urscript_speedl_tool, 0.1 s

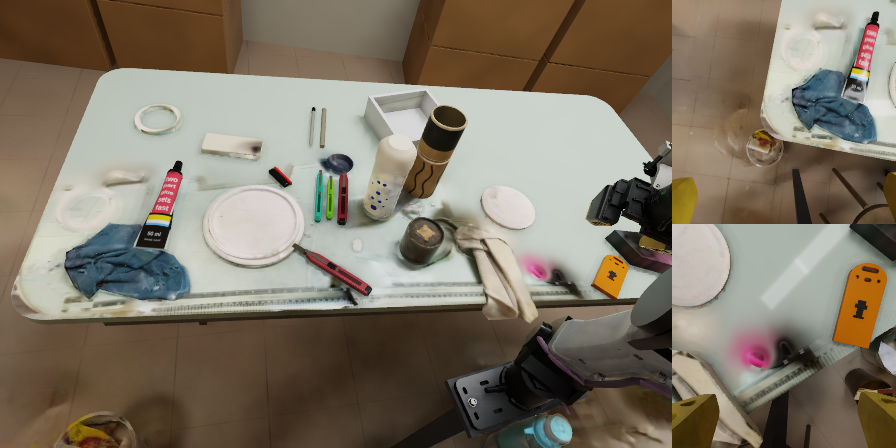R 514 446 371, 13 94 32, 90 3 -44, 71. L -337 286 243, -16 86 48, 95 1 30, 94. Camera 609, 11 79 60, 99 -13 0

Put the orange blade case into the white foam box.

speedl(in_tool([-0.004, 0.119, 0.088, -0.17, -0.03, 0.37]), a=5) # right
rq_move(65) # right
speedl(in_tool([0.000, 0.000, 0.000, 0.00, 0.00, 0.00]), a=5) # left
rq_move(0) # left
